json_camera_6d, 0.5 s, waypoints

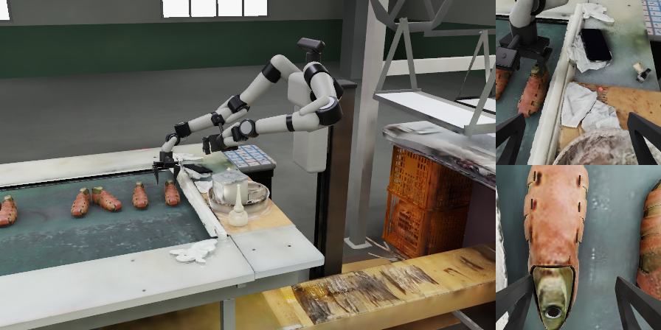R -359 74 2069, -2 100 7, -95 1 -32, 70. L -133 -68 1885, -42 23 88, 88 -15 46, 89. Camera 804, 0 -94 -34
{"right": {"position": [-0.359, 0.074, 2.069], "rotation": [0.320, 0.070, -0.945, -0.947, 0.006, -0.320], "gripper": 0.070}, "left": {"position": [-0.133, -0.068, 1.885], "rotation": [-0.236, -0.962, 0.136, 0.878, -0.151, 0.455], "gripper": 0.089}}

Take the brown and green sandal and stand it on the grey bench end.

{"right": {"position": [-0.353, 0.077, 2.078], "rotation": [0.290, 0.071, -0.954, -0.957, 0.017, -0.289], "gripper": 0.070}, "left": {"position": [-0.133, -0.068, 1.885], "rotation": [-0.236, -0.962, 0.137, 0.878, -0.151, 0.455], "gripper": 0.089}}
